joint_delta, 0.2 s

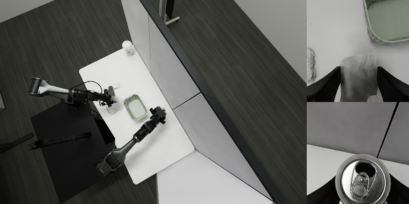R joints 15 126 -113 -3 34 1, 584 -171 172, 70 17 -69, 23 -97 0, 54. L joints -34 91 -58 12 40 -33, 306 123 129, 37 -9 -93, -20 -98 2, 55. Camera 490 -203 992, 9 16 -98, 86 -51 0

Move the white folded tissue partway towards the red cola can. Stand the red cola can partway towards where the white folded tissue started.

R531535459495518501495 L412521492556519380496
